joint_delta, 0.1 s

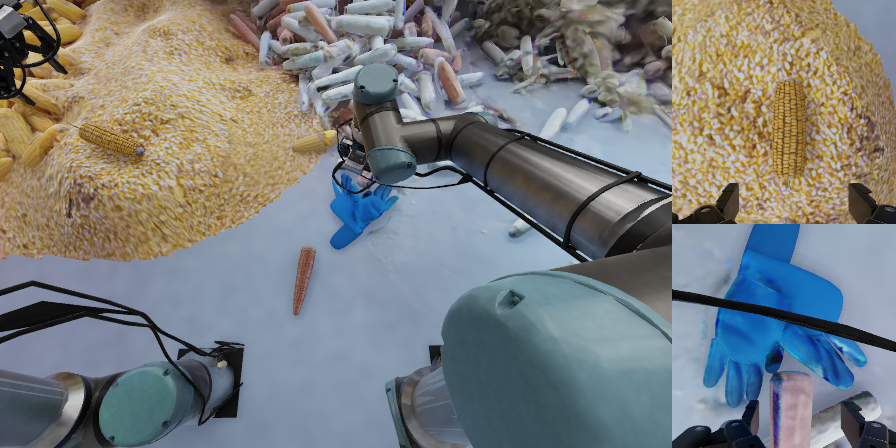R joints 101 -76 110 -130 -94 38, 521 -94 103, 11 -6 -99, 47 88 0, 68. L joints 102 -74 72 -90 -87 -58, 575 579 321, 2 7 -100, -94 34 1, 88. Camera 93 0 753, 38 -2 -93, -1 -100 1

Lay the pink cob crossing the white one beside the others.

R481512492494500484499 L500500500500500500499
